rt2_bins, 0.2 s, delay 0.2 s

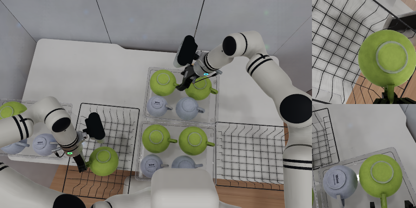R 452 -7 220, 8 34 -94, 97 -25 -1, 54. L 113 320 162, -33 1 -94, -84 -46 29, 11. Camera 104 59 1032, 29 3 -96, 9 -100 0

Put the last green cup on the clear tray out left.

0 128 128 129 128 128 128 1 135 131 134 134 119 154 255
